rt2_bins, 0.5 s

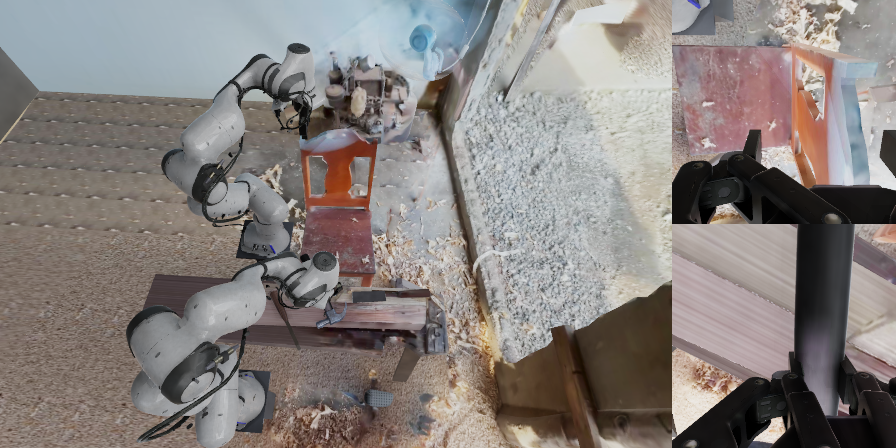R 263 10 167, -3 -1 -100, 88 47 -3, 29. L 150 599 440, -2 3 -100, 1 100 3, 88. Camera 333 -379 1391, -3 51 -86, 100 7 0

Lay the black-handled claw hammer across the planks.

0 100 133 105 128 129 65 255 128 128 128 128 128 128 0
